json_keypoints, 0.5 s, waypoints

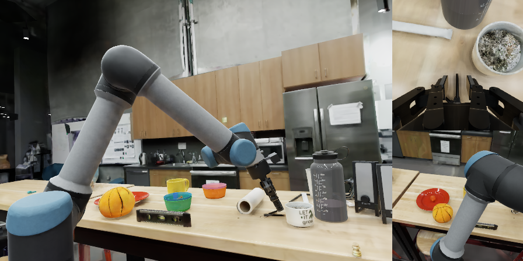R 529 -412 42, 9 -39 -92, -97 -24 0, 30. Camera -287 -539 274, 89 45 5, 46 -89 -8
{"arm": {"points": [517.9, -365.8, 151.6, 553.0, -406.5, 41.5, 504.6, -418.3, 41.7]}}

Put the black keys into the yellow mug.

{"arm": {"points": [516.0, -355.6, 161.3, 551.2, -396.9, 51.4, 503.0, -408.6, 51.5]}}
